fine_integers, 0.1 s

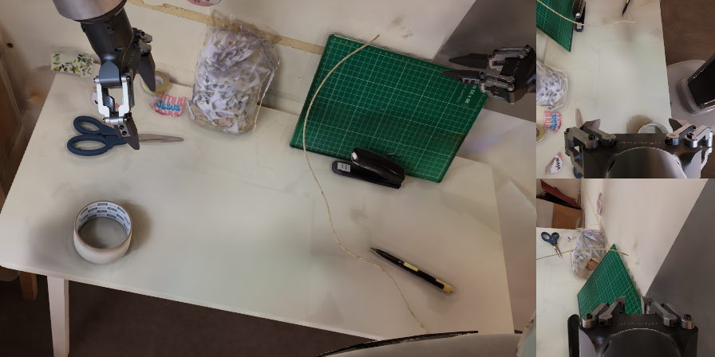R 571 -398 239, 60 57 -56, 78 -57 25, 24. L 472 90 219, -18 -37 -91, -96 28 8, 102. Camera 7 191 846, 48 -32 -81, -18 -95 27
57145,-39799,23883,-22336,-13253,-13523,2368,47222,9026,21895,16643,-21850,2650,10180

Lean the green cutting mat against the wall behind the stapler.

53397,-38444,27759,-22260,-13213,-13676,6400,47228,9040,21896,16644,-21858,2650,10178
